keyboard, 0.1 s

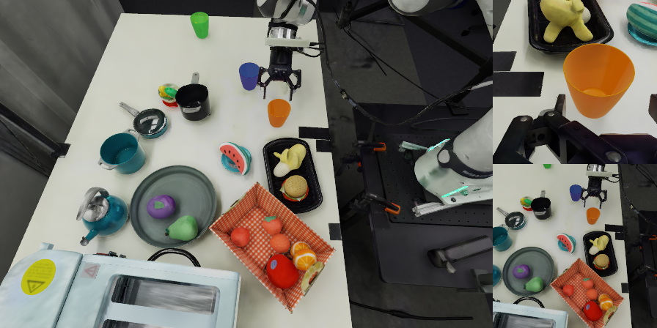R 106 675 589, -7 55 -83, -100 -1 8, 85. Camera 746, 0 89 45, 100 0 0

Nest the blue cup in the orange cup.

> a8 r7 w9 i4 l1 x40
